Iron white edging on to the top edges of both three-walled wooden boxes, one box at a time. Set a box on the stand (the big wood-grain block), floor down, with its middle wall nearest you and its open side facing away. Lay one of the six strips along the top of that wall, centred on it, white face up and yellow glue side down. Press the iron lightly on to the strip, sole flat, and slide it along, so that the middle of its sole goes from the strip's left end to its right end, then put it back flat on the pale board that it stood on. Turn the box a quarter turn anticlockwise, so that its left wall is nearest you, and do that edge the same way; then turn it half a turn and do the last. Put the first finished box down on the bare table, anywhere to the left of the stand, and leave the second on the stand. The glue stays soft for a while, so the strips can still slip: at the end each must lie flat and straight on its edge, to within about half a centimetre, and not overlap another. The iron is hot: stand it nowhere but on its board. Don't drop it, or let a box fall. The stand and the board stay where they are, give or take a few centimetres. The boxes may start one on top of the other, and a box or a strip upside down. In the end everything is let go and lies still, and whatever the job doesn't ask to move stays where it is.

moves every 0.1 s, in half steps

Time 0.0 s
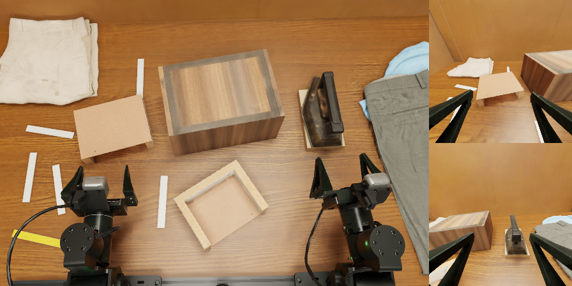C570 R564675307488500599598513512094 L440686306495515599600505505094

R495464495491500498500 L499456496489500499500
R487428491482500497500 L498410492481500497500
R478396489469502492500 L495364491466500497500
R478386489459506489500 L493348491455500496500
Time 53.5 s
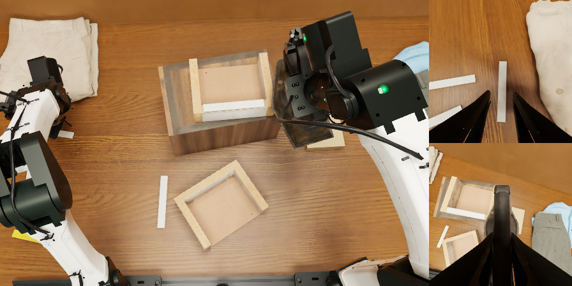C570 R541642332495585553596490525026 L388715342446584508517502599038

R518356503528500527490
R536448502524504526490
R543536492510502522490
R538572479505500519490
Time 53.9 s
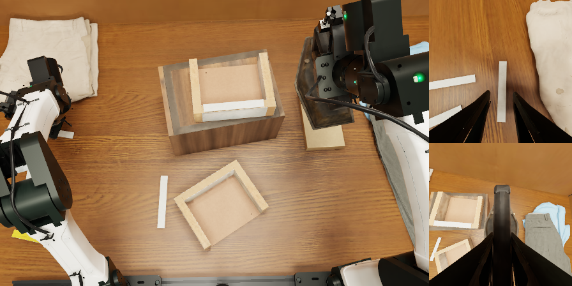C570 R554644338501582558599489513026 L388715342446584508517502599038

R525568485512496521490
R516554489520494526490
R515546494522496525490
R516544500522496525490
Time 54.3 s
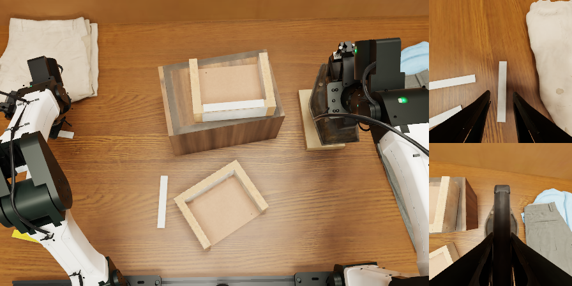C570 R566668338506583556599490505026 L388715342446584508517502599038

R513556509519496524490
R511566516515494523490
R491550513515490523490
R473536516517488522490
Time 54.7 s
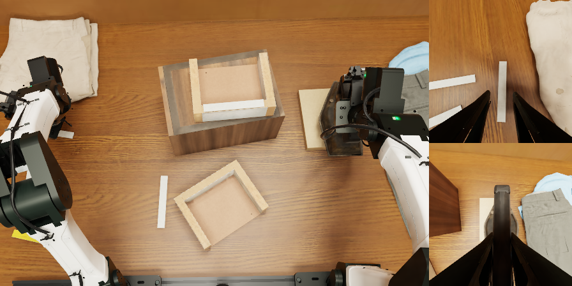C570 R576688338509583555599490498026 L388715342446584508517502599038

R457522518517484522490
R450512520519484522490
R450500520519484522490
R450492522519484522490
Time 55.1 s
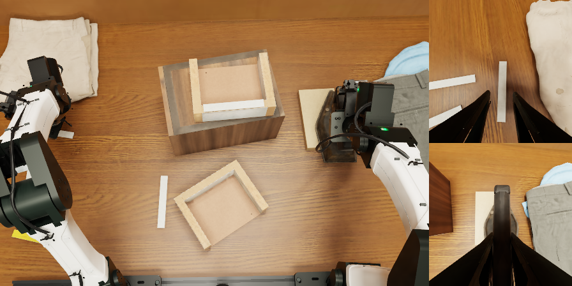C570 R577697338509582556600491498026 L388715342446584508517502599038

R450488522517484522490
R449500517512484521490
R449510512510484520490
R450520506506484521490
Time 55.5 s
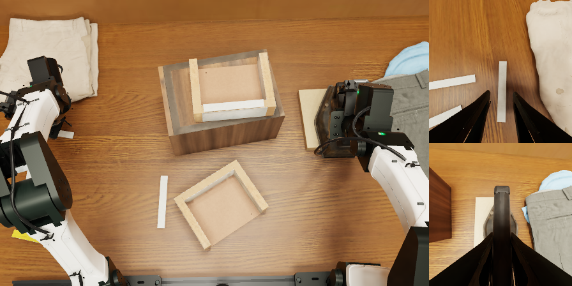C570 R577698341509578562600491498026 L388715342446584508517502599038

R449518502502484520490
R448518498498482521490
R449518496495482520490
R447518496495482520490
R447518496495482520490
R449518496495482520490
R453516495497484519490
R453516495497484519490
